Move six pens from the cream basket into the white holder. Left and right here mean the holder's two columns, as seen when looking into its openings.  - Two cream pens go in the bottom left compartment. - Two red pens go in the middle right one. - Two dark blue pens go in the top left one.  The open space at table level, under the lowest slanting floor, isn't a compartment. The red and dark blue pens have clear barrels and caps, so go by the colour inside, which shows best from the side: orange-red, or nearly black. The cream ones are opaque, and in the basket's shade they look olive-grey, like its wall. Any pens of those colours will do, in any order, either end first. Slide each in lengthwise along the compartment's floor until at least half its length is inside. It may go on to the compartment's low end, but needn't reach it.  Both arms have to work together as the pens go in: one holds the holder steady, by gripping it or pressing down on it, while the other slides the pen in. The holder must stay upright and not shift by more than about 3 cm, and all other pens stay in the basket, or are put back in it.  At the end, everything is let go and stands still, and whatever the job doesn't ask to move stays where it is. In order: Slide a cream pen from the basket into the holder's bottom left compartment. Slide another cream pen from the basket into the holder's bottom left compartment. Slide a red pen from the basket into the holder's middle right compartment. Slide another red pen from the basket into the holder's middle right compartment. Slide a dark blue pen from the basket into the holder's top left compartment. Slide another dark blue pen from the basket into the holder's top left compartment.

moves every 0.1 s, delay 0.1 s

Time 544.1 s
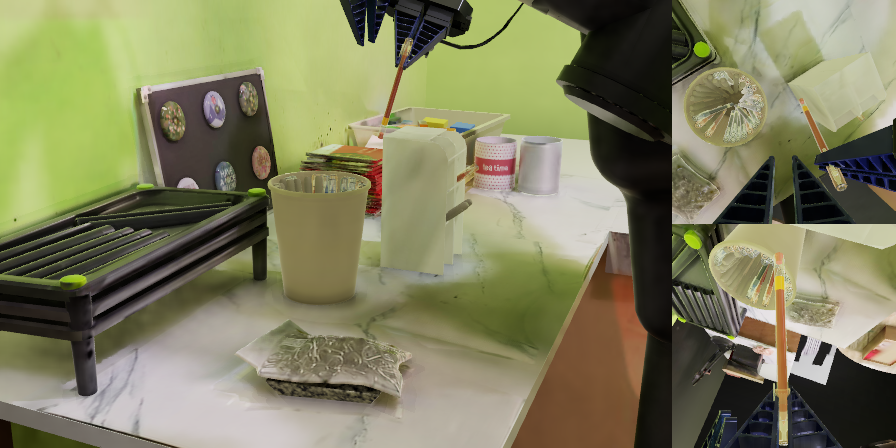C516 R524527511460571442592534478008e615474565 L511522510500595532577480561016e506476431

R522497501501498506492 L508509510502499498500
R530496504501498508492 L510514516504498497500
R535495505501497510492 L513518518505498497500
R522498502501498506492 L508511510503498498500
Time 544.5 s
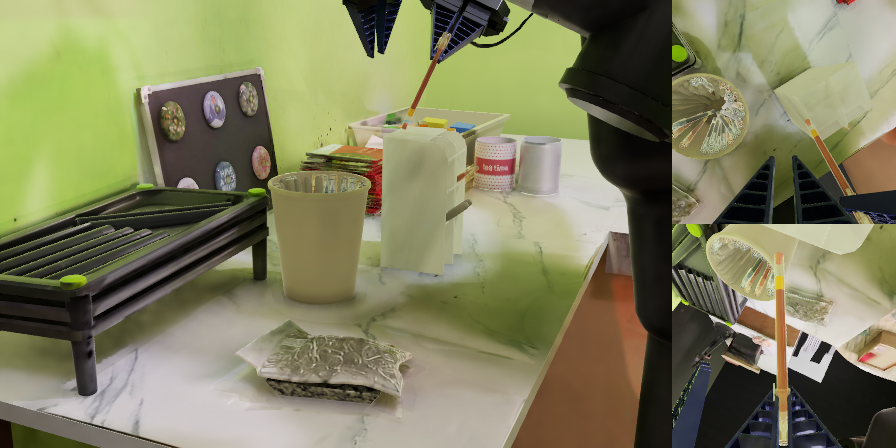C516 R534525513454567442588544482008e630479565 L515526516502593537574474561016e506479432

R523501503501498505492 L508512511502498498500e497514506
R531502505501497508492 L510514517504497497500e496517508
R535503507501497509492 L516518519505498496500
R522504503500499505492 L509510511503499498500
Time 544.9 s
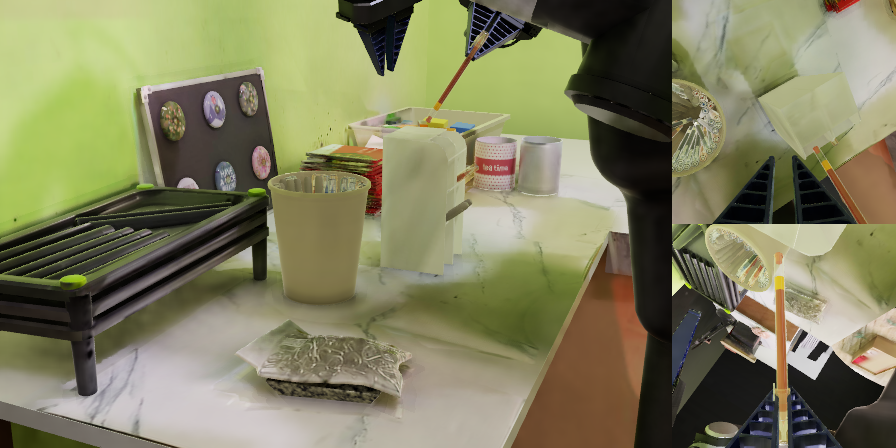C516 R546525515449563441583554485008e645486563 L518532522504591542571468563016e504483434

R521507505500499505492 L509510510503499498500
R528511508501497508492 L511514516504498497500
R533513510500498509492 L514519518504498497500
R520508505500499505492 L508511511503498498500
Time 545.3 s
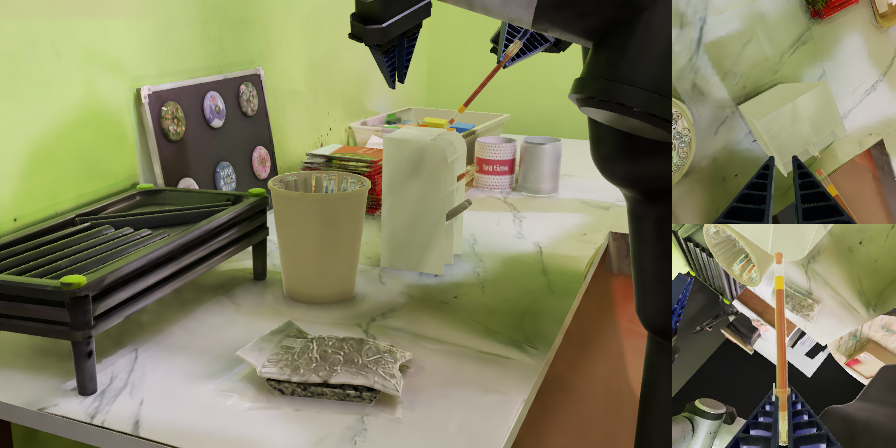C516 R556528518444557440577563488008e657495557 L522537528506588547568462563016e504487436

R516512507500499505492 L508512510503499498500
R522519511501497508492 L510516515504498497500
R524521513500498507492 L513520515504498497500
R515513508499500504492 L509512509503498498500
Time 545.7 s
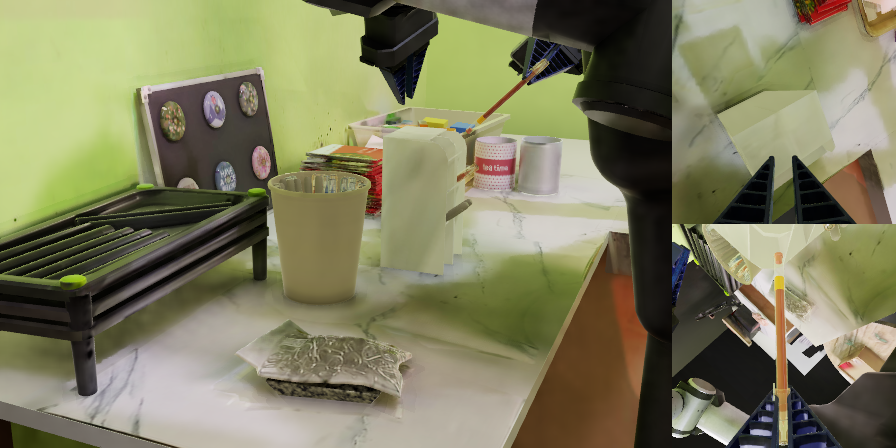C516 R564535522441552438571570492008e666502551 L526543534507585552564456563016e503491437

R509513507499500504492 L507511504
R508515508500499504492 L506512504e500511505
R507514508500499503492 L506513503e500512505
R505511506500499503492 L506510503
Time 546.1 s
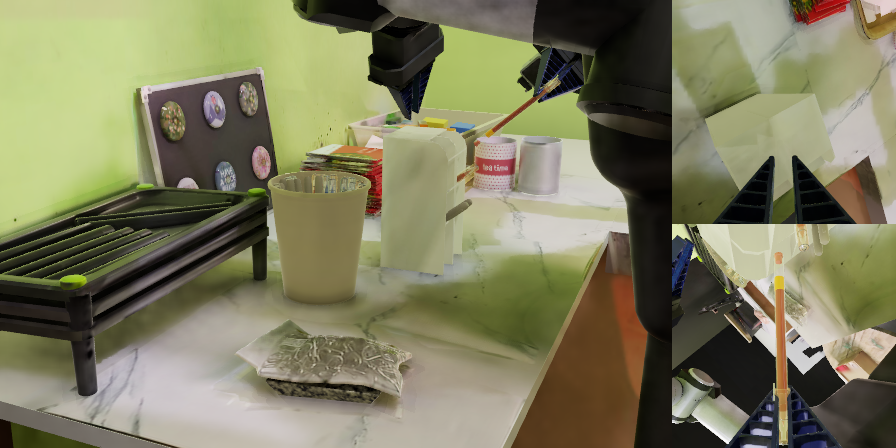C516 R567540525439549438567574492008e669506547 L528548535507585552564456563016e503495439

R504509505 L504507503
R504508504500500502492 L504506502
R504507503 L503505501
R503506503500499502492 L503505501
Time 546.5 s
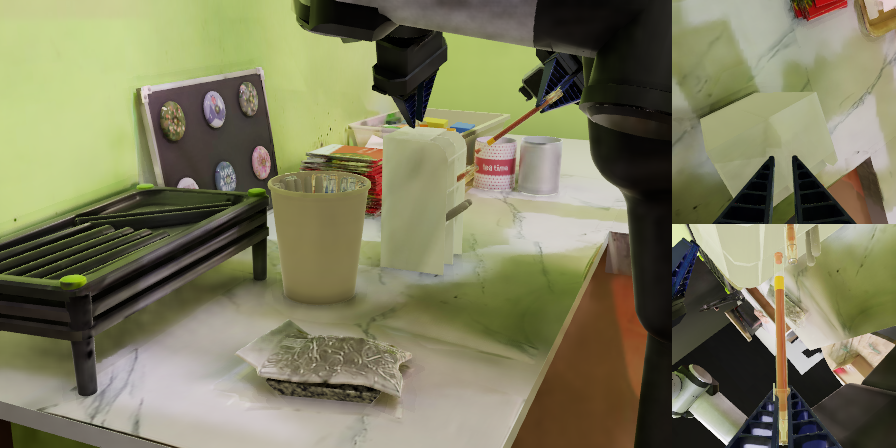C516 R568543527438547438565576492008e669508547 L529550536507585553564455563016e503496440

R503506503 L503505502
R503506503500500501492 L503506502
R503504502 L502504501
R502502501 L502503500
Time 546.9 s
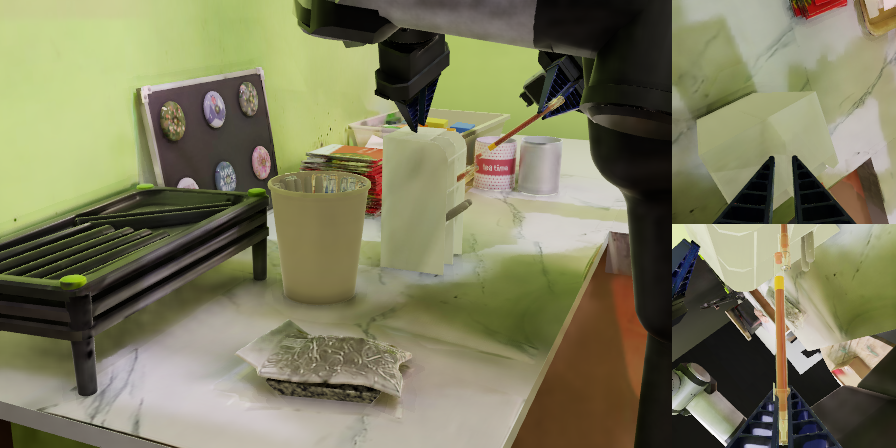C516 R569545528437546437563577493008e670509546 L530551537507584553564455563016e504497440

L502503499
L501503499
L501503499
L501503499
L501503499
L501503499
L501503499
R490507503 L501503499
R481515507 L501503499
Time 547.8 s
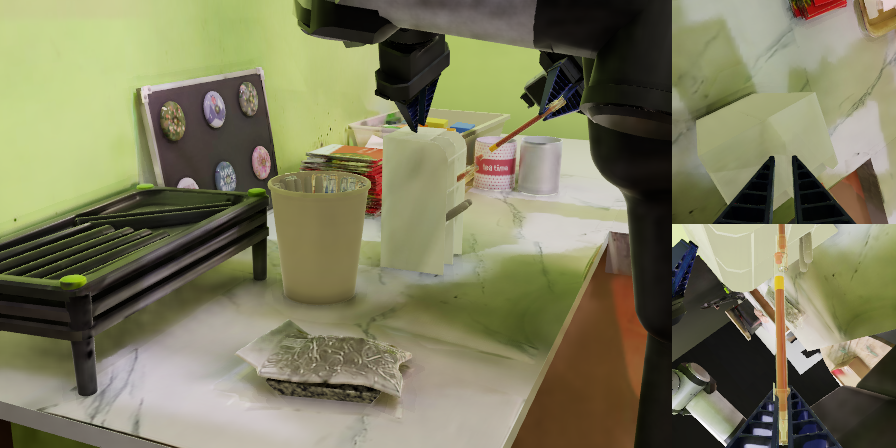C516 R568546528437546437563577493008e668510548 L530551537507584553564455563016e504497440

R477520509 L501503499
R477522509 L501503499
R477523509 L501503499
R477523509 L501503499
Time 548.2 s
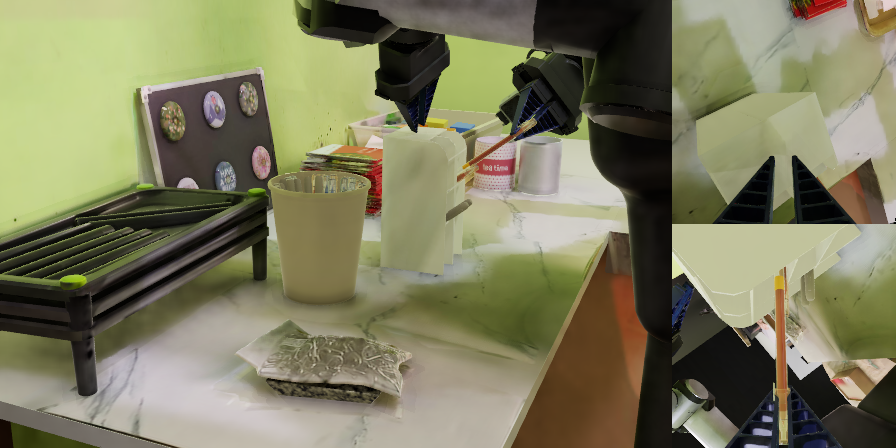C516 R559555532437546437563577493008e660510556 L530551537507584553564455563016e504497440

R478523509 L501503499
R478523510 L501503499
R483517508 L501503499
R488511505e491509505 L501503499
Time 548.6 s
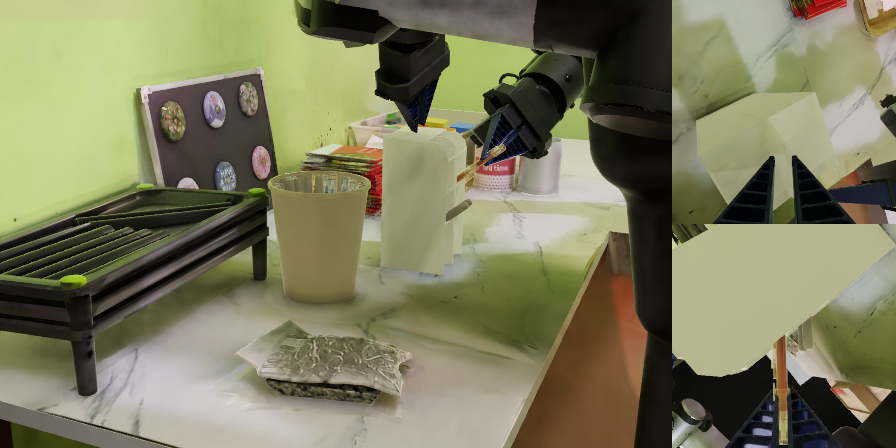C516 R550564535437546437563577493008e652511562 L530551537507584553564455563016e504497440

R493506503e496507501 L501503499
R496502502 L501503499
R499501501500501500514 L501503499
R500500500500501500510 L501503499
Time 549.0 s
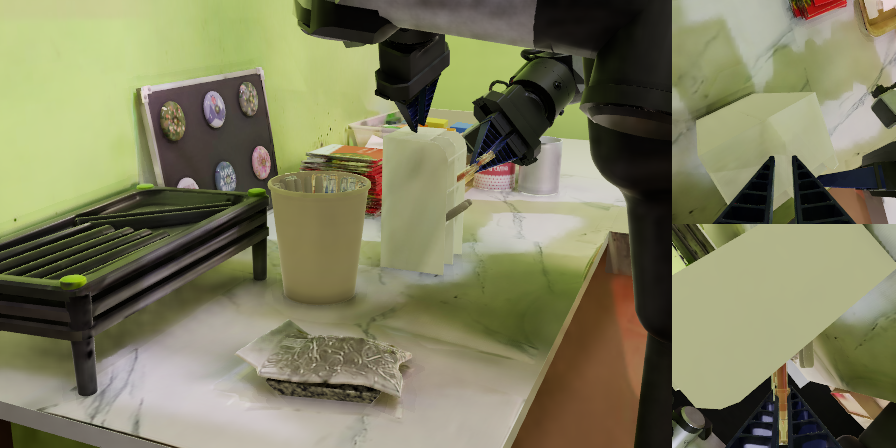C516 R548565536437546437563577493010e650513563 L530551537507584553564455563016e504497440

R500500499500501500507 L501503499
L501503499
L501503499
L501503499
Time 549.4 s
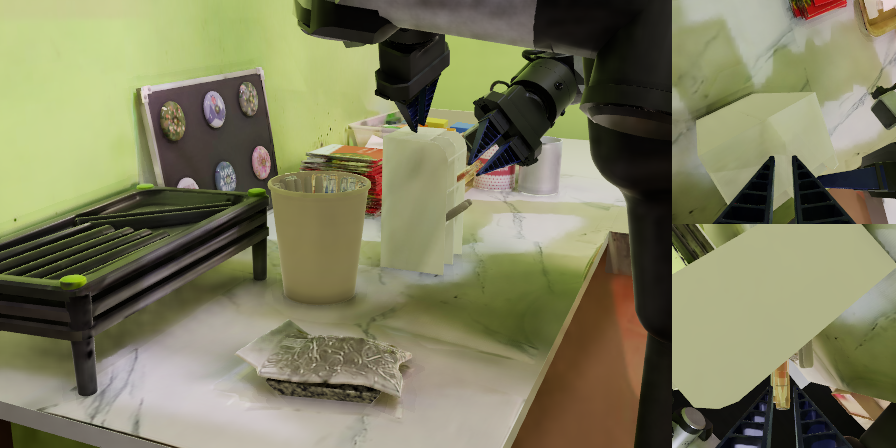C516 R548565536437546438563577493018e650513563 L530551537507584553564455563016e504497440

R504497504 L501503499
R507495507 L501503499
R509493509 L501499498
R510493510 L500494497
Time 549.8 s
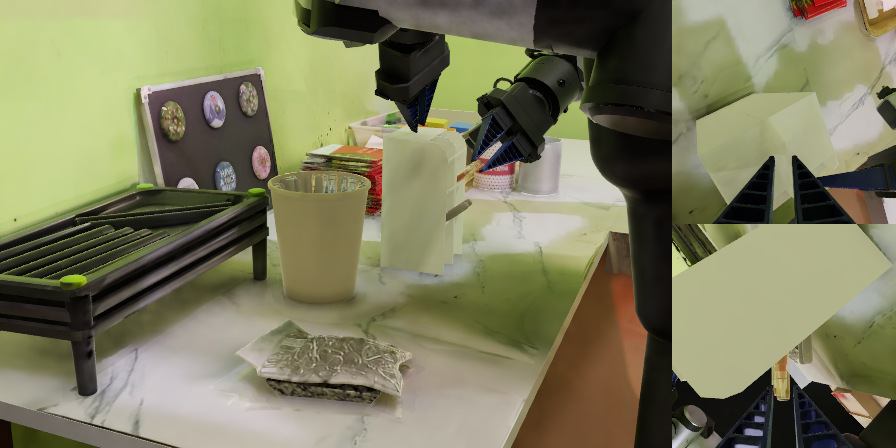C516 R551563538436546438563577492018e652512562 L530551537507584553563455563015e504496440

R511491510500500500510 L493488487494501501500
R512488509500500500510 L486482478490502502500
R510490507500500500506 L485482481491501502500
R510490507 L484492480492500501500
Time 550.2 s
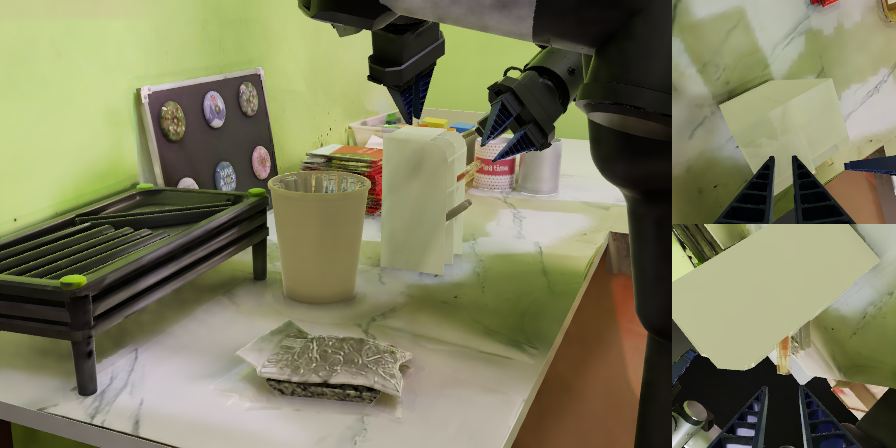C516 R555560542437546438563577493027e654510561 L526546529507590542566464566015e504493439

R512487508 L481499475491501501500
R512486508 L478502472491501501500
R512486508 L479502472491501501500
R512486508 L479503471490501502500
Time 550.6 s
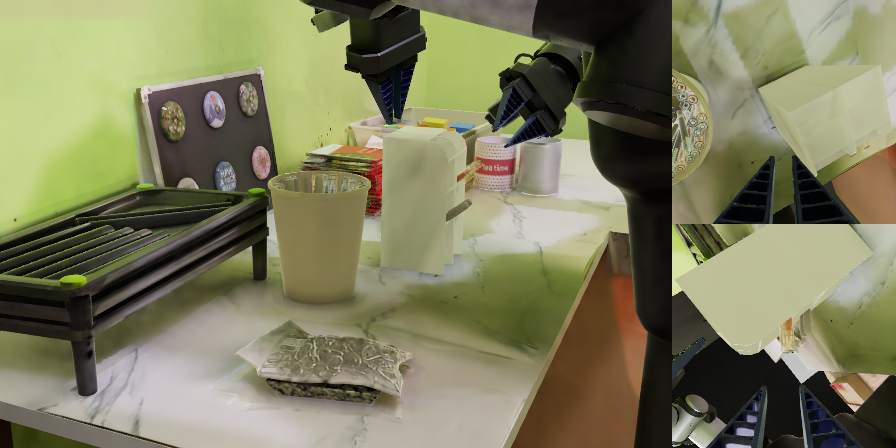C516 R560554544437546437563577493027e657509559 L518547518506595530568474569015e503490437

R512486508 L479503472490501502500
R507492504 L479502472490501502500
R502497502 L479503472490500501500
L482503476491500501500
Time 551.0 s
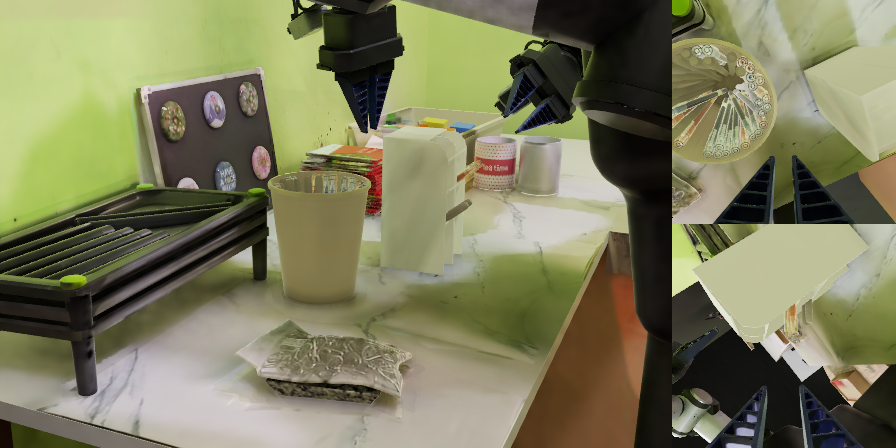C516 R563551547436546438563577493027e659508558 L510548506504599515570486571015e503489435

L487502484494500501500
L492506489495501501500
L494510490495501501500
L495511492496500501500e502494501
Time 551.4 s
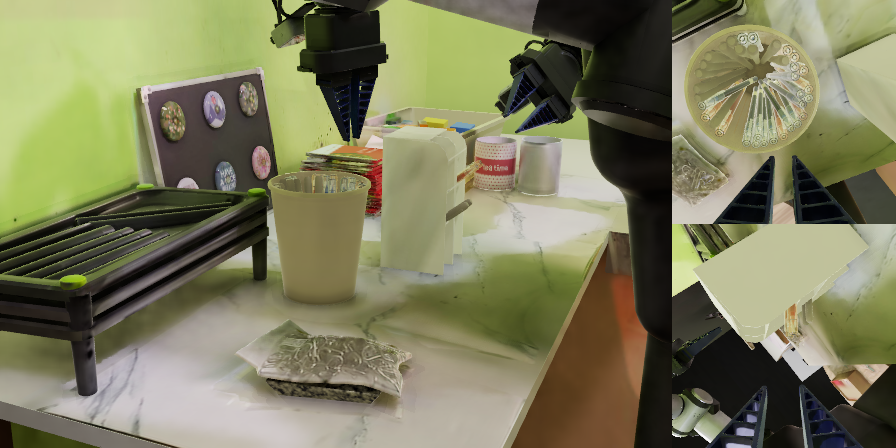C516 R563551547436546438563577492027e659508558 L505550500503600507570493571015e503489435

L496510493496500500500e503492500
L494507495497500501500
L496506496498500501500
L498505497498501501500
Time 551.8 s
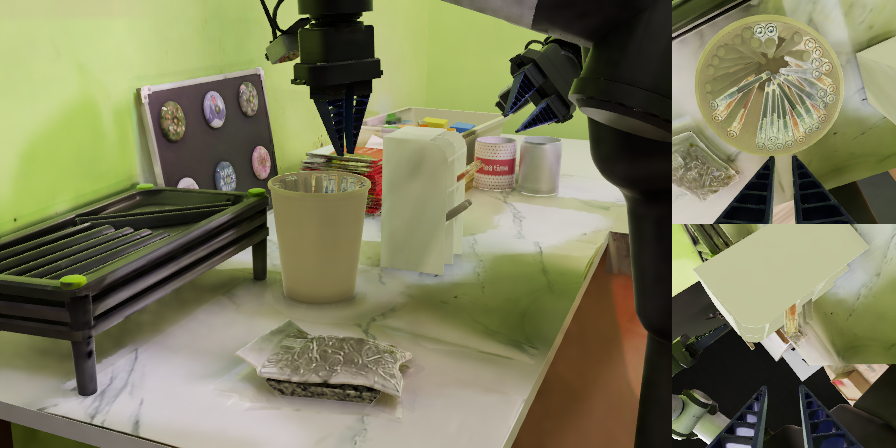C516 R563551547436546438563577492027e659508558 L504554497503600502570497571015e503488436

L498505497497501500500
L498506496
L498505497498500500500e502493500
L498503498e503492500
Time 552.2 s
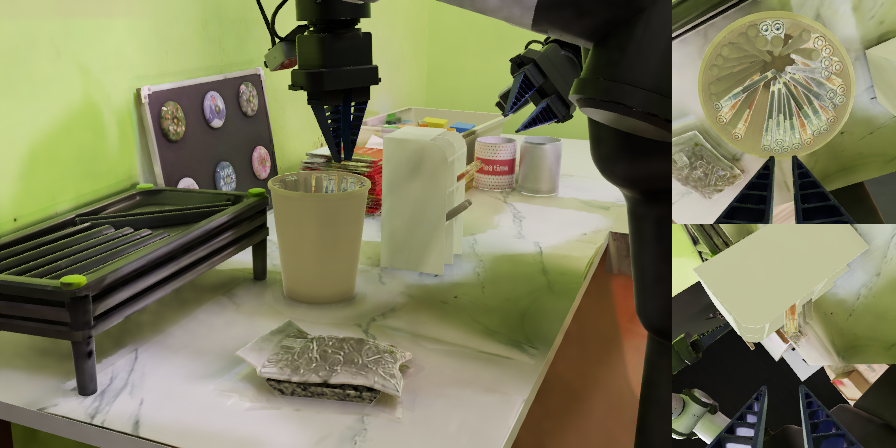C516 R563551547436546438563577492027e659508558 L504556496503600498571499570015e504488436

L497500500
hold
hold
hold
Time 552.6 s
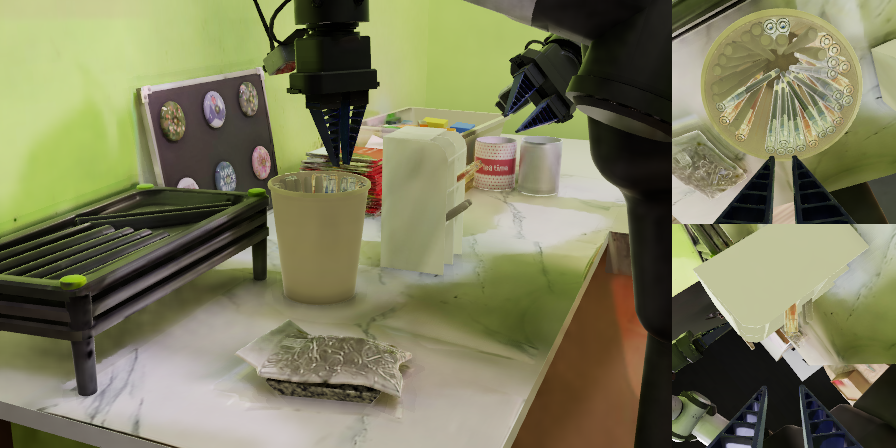C516 R563551547436546438563577492027e659508558 L503556496503600498571500570015e504487436

L501505500
L501511499
L500514498
L500514498
L501513499
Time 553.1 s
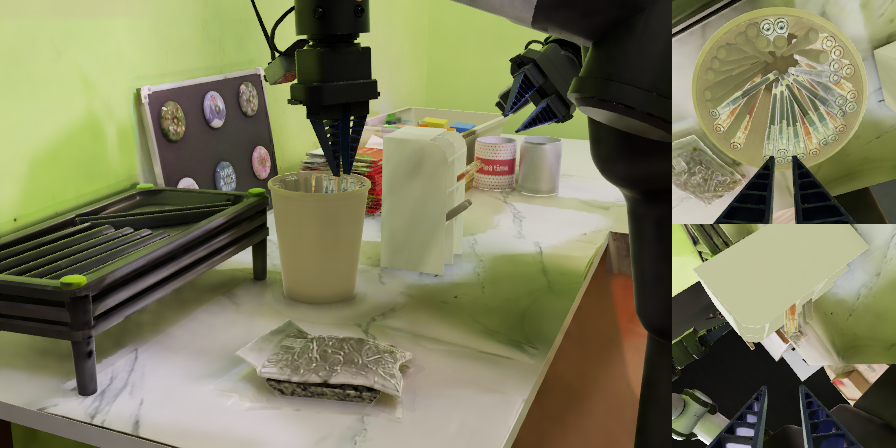C516 R563551547436546438563577492027e659508558 L503560496502600499571499570015e503489436

L501511499
L501510498
L502510497
R491495494501501497500 L502507497
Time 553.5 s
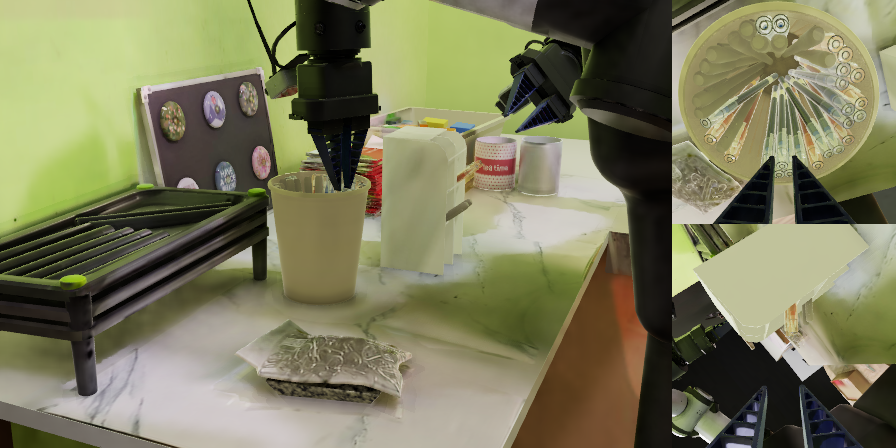C516 R563551547436546438563577492027e658507558 L504565495503600498571499570015e503490436

R481490488502503494500 L501504498
R475487483502503492500 L501502499500499501485
R474486482502504491500 L500502499500499500485e501495499
R480489486502502494500 L500501499500500500494
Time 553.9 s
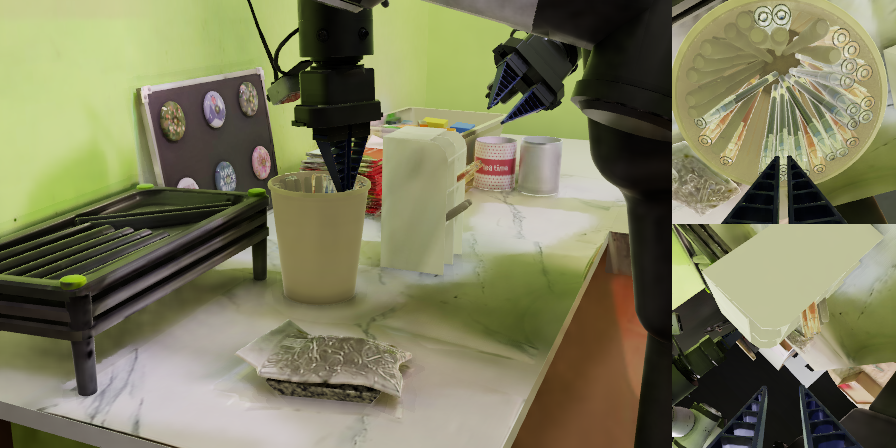C516 R553546541439554443571569489027e655501560 L504565495502600499571499571008e503490435

R481489485502502494500 L499490499500500500494
R475488484502504492500 L499478500500500500494
R480489486502502494500 L499479501
R482490487502502494500 L499475502501496500494
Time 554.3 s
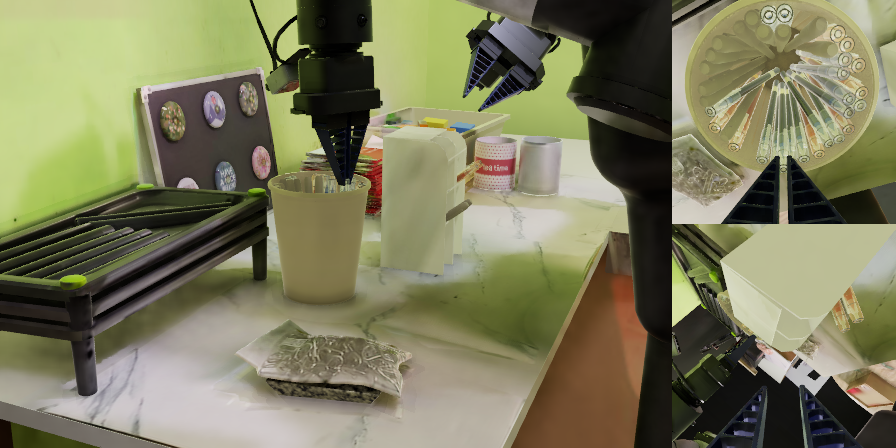C516 R545541535442561446578562487027e648493563 L504560495502600499571499571008e504486435

R478489487502503493500 L498468502501493499494
R478488486502502494500 L497466504502493500494
R479488486502503494500 L497467503504495499494
R477487485502504494500 L498465502506496499494
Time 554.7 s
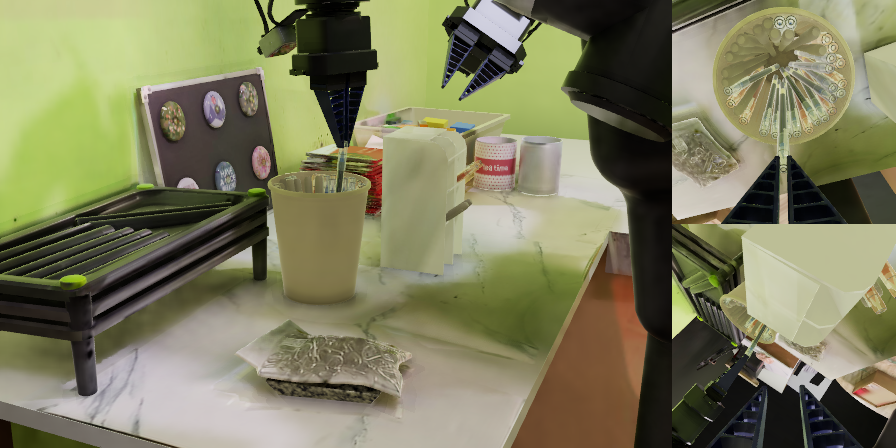C516 R537537530447568450583553483027e639485565 L503547496504600501564496576008e505481434

R479487486502503494500 L497466502506496499494
R478488487502503493500 L499467503509497499494
R475486487502503493500 L499465503512498499494
R478487487502503495500 L500468502511499499494
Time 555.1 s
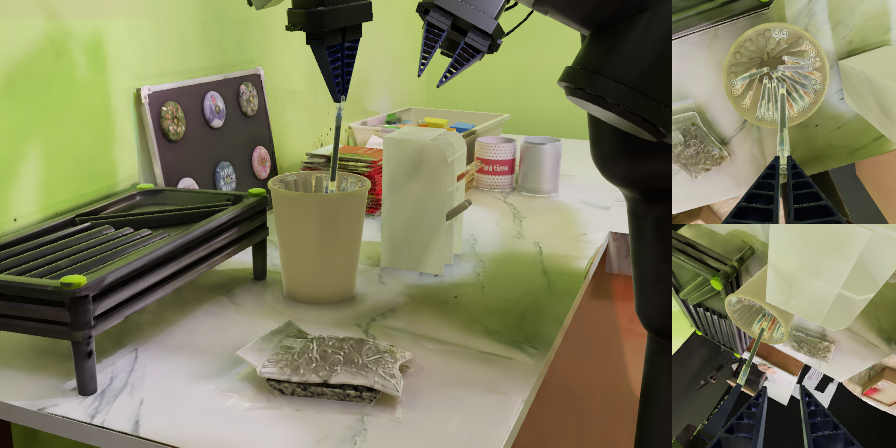C516 R528532524452575454588543480027e627475564 L502533496505599514560485578008e505477428

R477487487502503494500 L505479510511499499494
R477487487502503493500 L509487515512498499494
R479488489502503494500 L510491514510499499494e493508491
R488493494501502497500 L506496507505500499494e494509497
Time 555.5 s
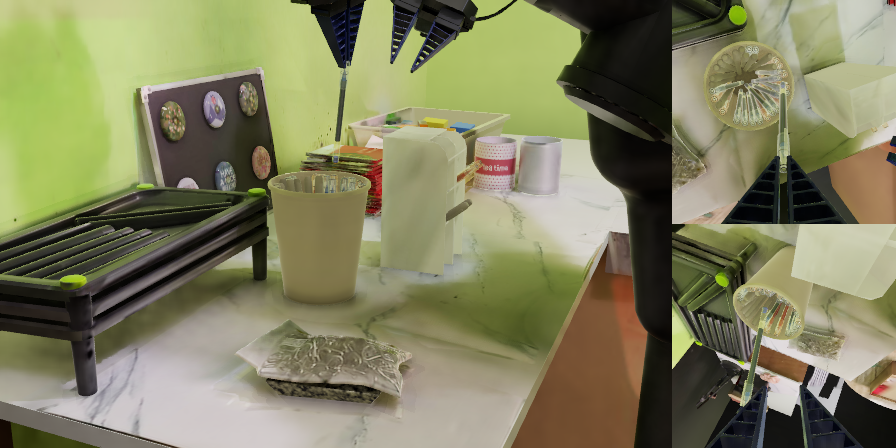C516 R519528518458581458591535476027e615466561 L504526501505595530558473577008e504475422

R491494495501501498500 L507500508504500499494
R490493495501502497500 L508501510505500499494
R489493494501502497500 L507501510505500500494
R491495495 L505501508504499500494
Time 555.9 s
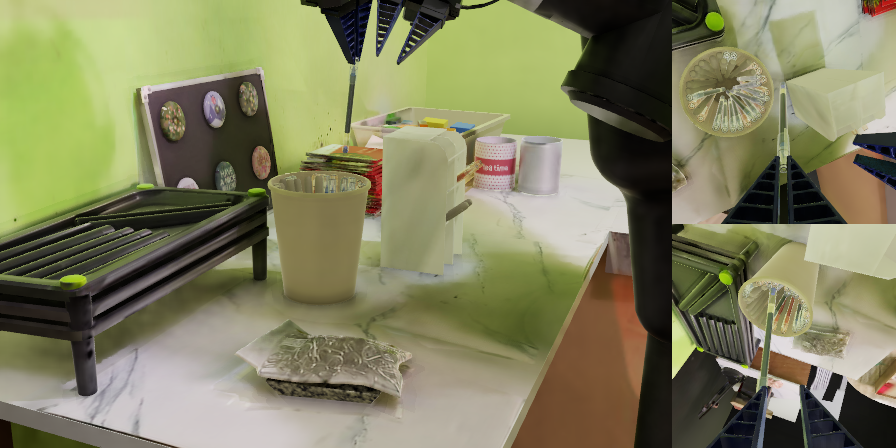C516 R515526516460583460591531474027e609462558 L507526505506593536558467575008e502478421

R493496496501501498500 L505501506503500500494e496508499
R494496497 L504501505503500500494e496509500
R494495497501500499500 L505501505503500499494
R495496497500501498500 L504500506503500499494
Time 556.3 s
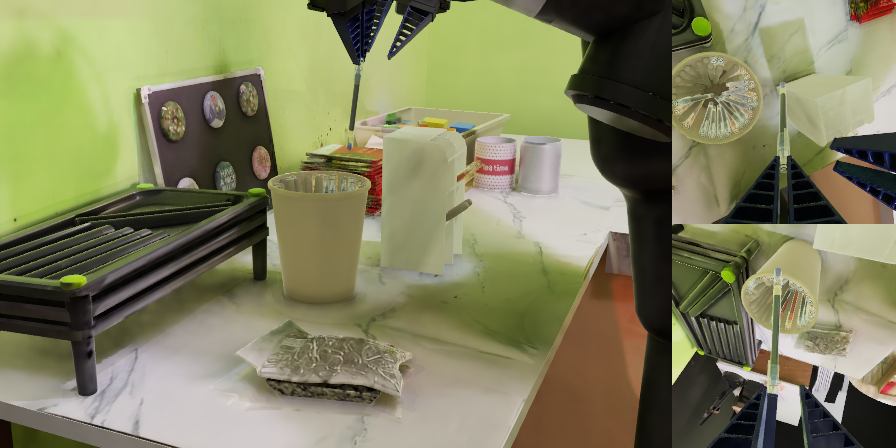C516 R513524515462584461592529474027e605460555 L509526508506591541557464574008e501480420

R495496497 L503500506503500500494
R496498498 L503500503
R498499499 L501500501
L500500500
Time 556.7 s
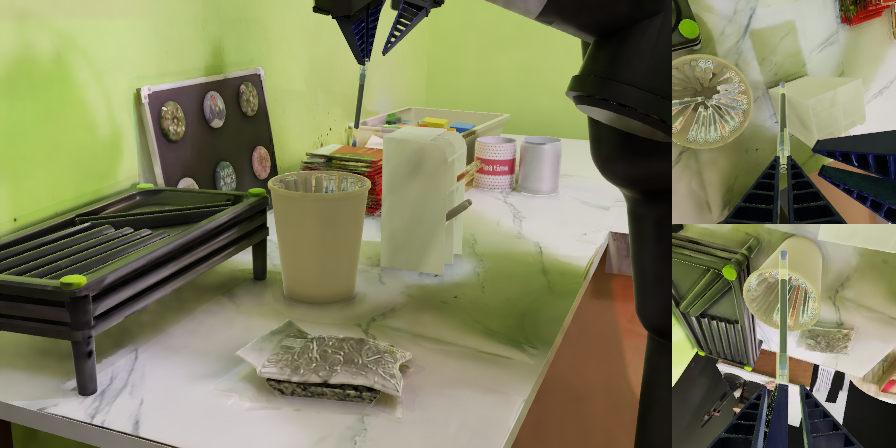C516 R511523514463585461592528473027e602459554 L510527509506590543557462573008e501480420

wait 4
R497508497500501499500
R493516493499502499500
R493521492
R494522493499502499500
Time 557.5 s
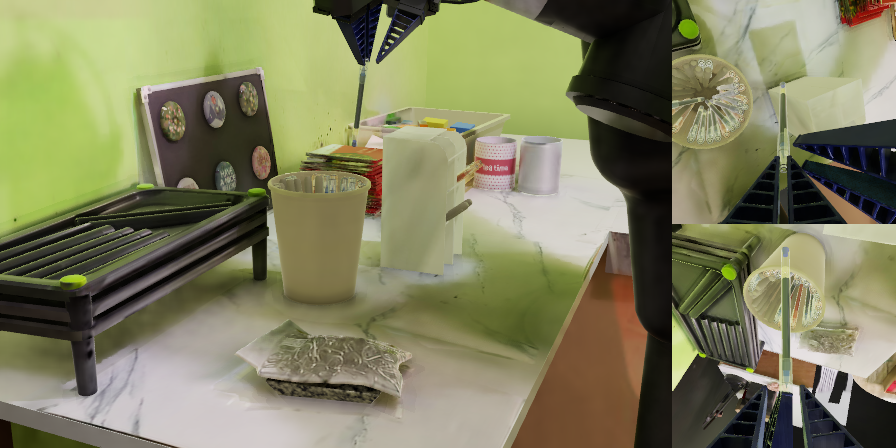C516 R509528511463584461592527471027e600460553 L510527509506590543557462573008e501480420

R496517494
R498512496
R499506499500500499472
R501503500500500499472
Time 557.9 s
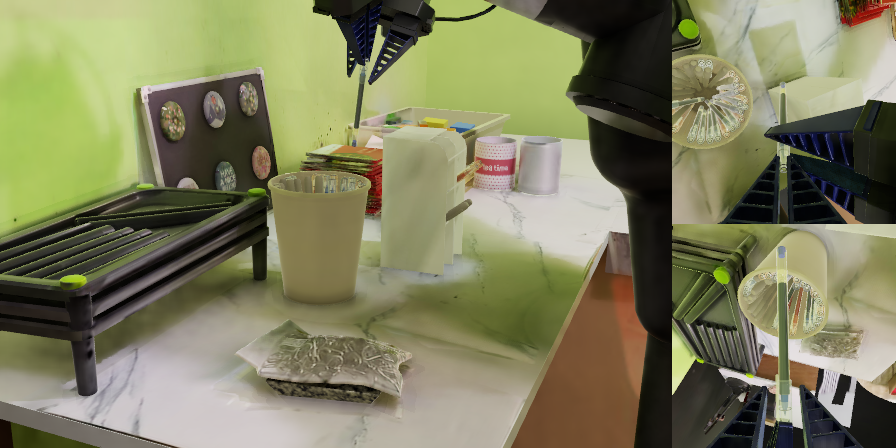C516 R507533509463584461592527470014e598460553 L510527509506590543557462573008e501480420

R501501501500500500486
R500501501500500500492
R500501501500500500492
R501501501500500500492
L500500500500500500514
L500500500500500500508
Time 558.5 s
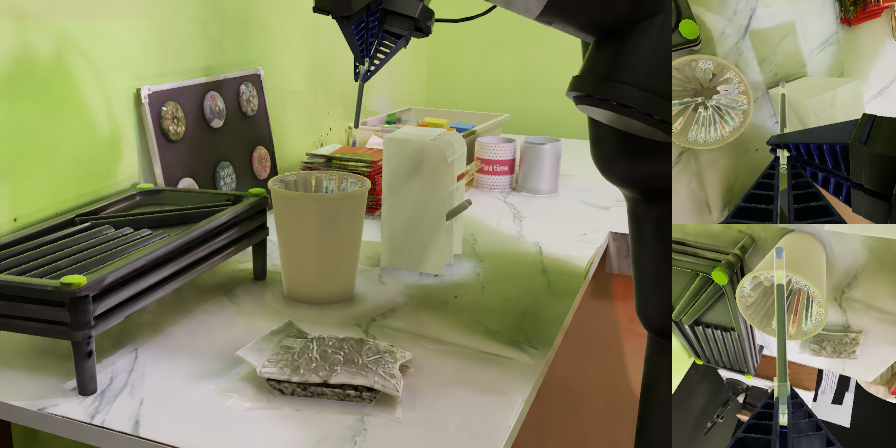C516 R507533509463584461592526470008e597460553 L510527509506590543557462573010e501480420

L500500500500500500505
hold
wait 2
R500502501 L499491496
R499503502 L498482492
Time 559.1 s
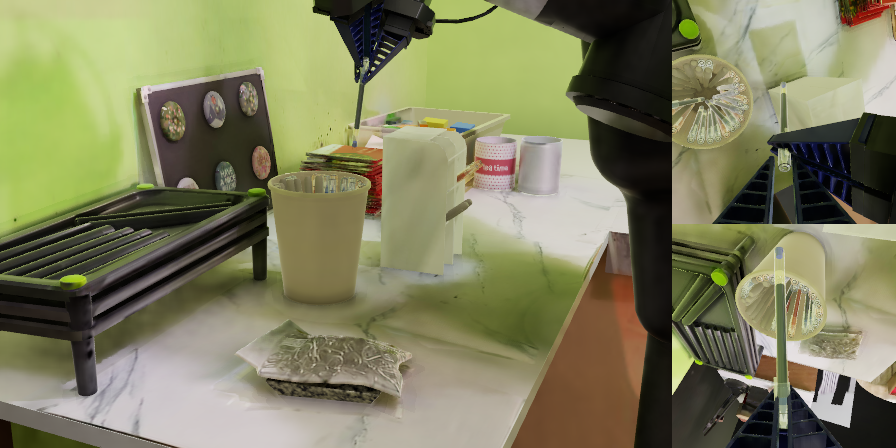C516 R508533510463584461592526470008e599461554 L510526508506590543557462573016e501480419

R513499500499497505492 L498483493
R528495496499494511492 L499489496
R536493494498493512492 L505502505501503501500e498507506
R536493493498493512492 L510511514502506503500e497512511
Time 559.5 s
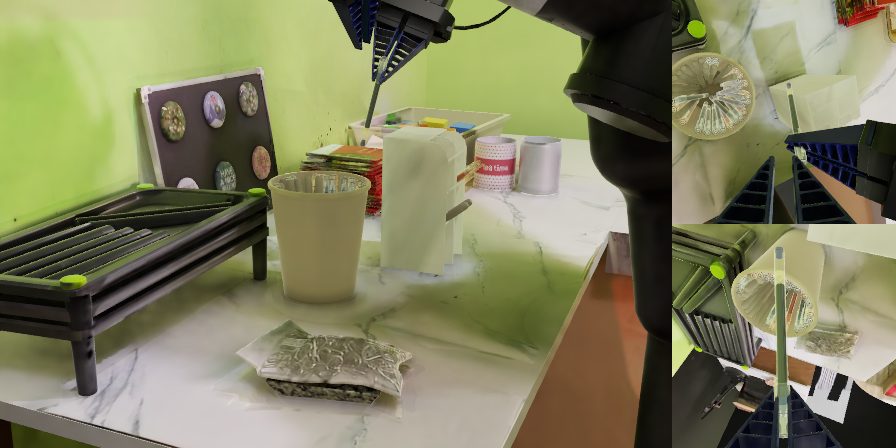C516 R517532509456579457590537475008e610464559 L509521508505589544558461571016e501479419

R528495496499495510492 L513514513501506502500
R527495496499495509492 L514515517502507503500
R530495498499494510492 L515519522503509504500
R531495498499494510492 L517522522503510504500
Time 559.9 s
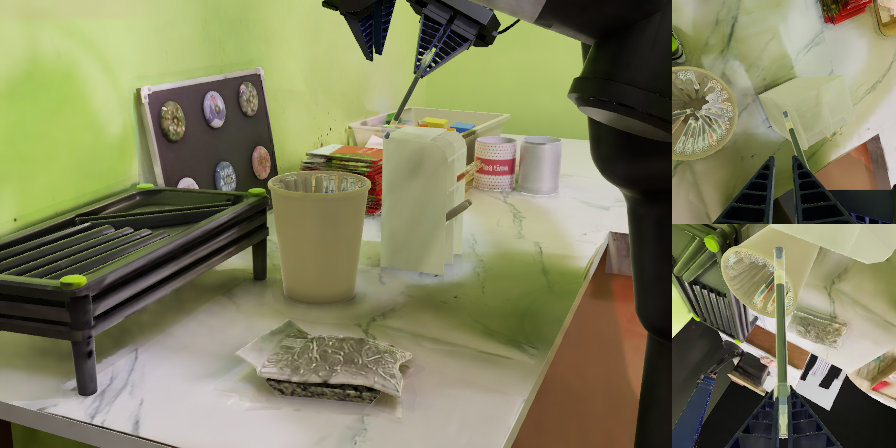C516 R529529509448571452585550481008e628475564 L515527516506588547567462563016e501483424

R531497498498495510492 L516521522503509505500
R532498499498494510492 L517522523503510505500
R532499499499494510492 L517522522502510504500
R532501501499495510492 L516522521502509504500
